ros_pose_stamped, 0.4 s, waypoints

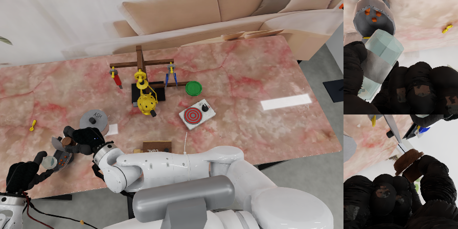R 338 293 236, 0 98 -18, -100 0 0, 25, tips 13 -126 199, 8 -167 198, 8 -122 130, 21 -121 123, 31 -118 111. L 312 431 111, 41 -54 -73, 91 25 33, 45, tips -15 112 192, -14 174 194, -1 122 125, 9 123 120, 18 125 100. Camera 78 -32 914, 40 -7 -91, -17 -99 0
right_pose: {position: {x: 0.3381, y: 0.2927, z: 0.2365}, orientation: {x: -0.543, y: 0.542, z: 0.451, w: 0.455}}
right_gripper: {position: 0.0252}
right_thumb: {thumb_x: 0.0126, thumb_y: -0.1256, thumb_z: 0.1986}
right_index: {index_x: 0.0081, index_y: -0.1667, index_z: 0.1975}
right_middle: {middle_x: 0.0083, middle_y: -0.1219, middle_z: 0.1296}
right_ring: {ring_x: 0.0212, ring_y: -0.1206, ring_z: 0.1233}
right_little: {little_x: 0.0314, little_y: -0.1181, little_z: 0.1112}
left_pose: {position: {x: 0.3119, y: 0.4310, z: 0.1111}, orientation: {x: 0.609, y: 0.704, z: -0.073, w: 0.357}}
left_gripper: {position: 0.0448}
left_thumb: {thumb_x: -0.0155, thumb_y: 0.1119, thumb_z: 0.1921}
left_index: {index_x: -0.0138, index_y: 0.1736, index_z: 0.1944}
left_middle: {middle_x: -0.0009, middle_y: 0.1218, middle_z: 0.1254}
left_ring: {ring_x: 0.0087, ring_y: 0.1230, ring_z: 0.1198}
left_little: {little_x: 0.0177, little_y: 0.1249, little_z: 0.1004}

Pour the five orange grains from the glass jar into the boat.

right_pose: {position: {x: 0.3383, y: 0.2925, z: 0.2363}, orientation: {x: -0.543, y: 0.543, z: 0.451, w: 0.455}}
right_gripper: {position: 0.0000}
right_thumb: {thumb_x: 0.0125, thumb_y: -0.1256, thumb_z: 0.1986}
right_index: {index_x: 0.0080, index_y: -0.1668, index_z: 0.1976}
right_little: {little_x: 0.0315, little_y: -0.1180, little_z: 0.1114}
left_pose: {position: {x: 0.2944, y: 0.3750, z: 0.1211}, orientation: {x: 0.538, y: 0.725, z: -0.189, w: 0.387}}
left_gripper: {position: 0.0000}
left_thumb: {thumb_x: -0.0161, thumb_y: 0.1127, thumb_z: 0.1919}
left_index: {index_x: -0.0139, index_y: 0.1738, index_z: 0.1945}
left_ring: {ring_x: 0.0088, ring_y: 0.1230, ring_z: 0.1199}
left_little: {little_x: 0.0177, little_y: 0.1248, little_z: 0.1005}
